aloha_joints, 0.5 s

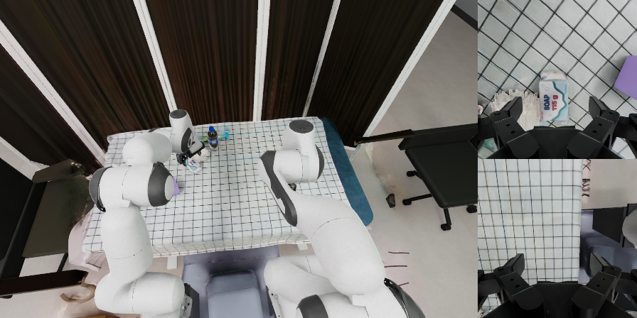R joints -1 -40 -1 -153 0 111 45, 329 -259 301, -2 1 -100, -100 3 2, 85. L joints -7 29 -3 -106 2 135 86, 634 141 101, 0 0 -100, -62 78 0, 85. Camera -135 -48 1167, 57 -4 -82, -10 -99 -2
[-0.126, 0.513, -0.045, -1.846, 0.035, 2.355, 1.496, 1.00, -0.016, -0.702, -0.016, -2.667, 0.002, 1.946, 0.781, 1.00]

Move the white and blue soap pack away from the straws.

[-0.132, 0.574, -0.044, -1.792, 0.039, 2.359, 1.491, 1.00, -0.016, -0.702, -0.016, -2.667, 0.002, 1.946, 0.781, 1.00]
